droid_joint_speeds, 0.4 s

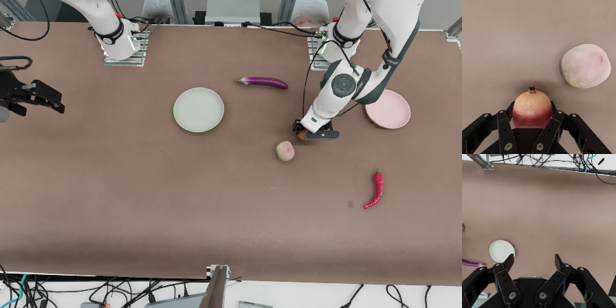R joints 14 6 -5 -87 2 91 4, 571 -427 442, -5 2 -100, 7 -100 -2, 89. L joints -10 18 -11 -142 8 158 -31, 429 343 30, 0 0 -100, 3 -100 0, 76. Camera 838 25 932, -32 0 -95, -2 100 0

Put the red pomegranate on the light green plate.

[0.00, 0.00, 0.00, 0.00, 0.00, 0.00, 0.00, 0.00, 0.00, -0.03, -0.02, 0.01, -0.01, -0.04, 0.00, 0.60]
